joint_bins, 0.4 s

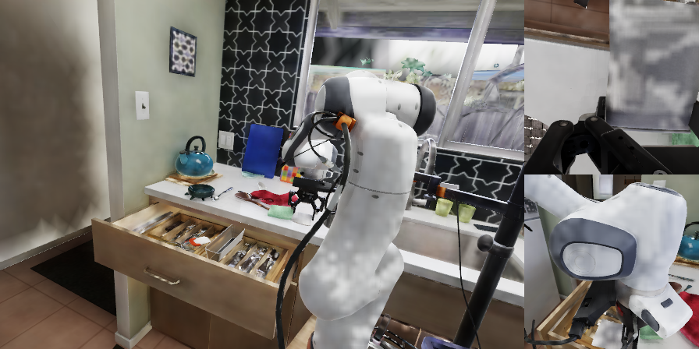R joints -15 -1 -36 -129 2 127 12, 326 -398 49, 0 3 -100, 90 43 1, 72. Camera -108 482 490, 58 -77 -28, -77 -62 11

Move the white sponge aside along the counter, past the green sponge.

126 135 126 120 134 142 133 97
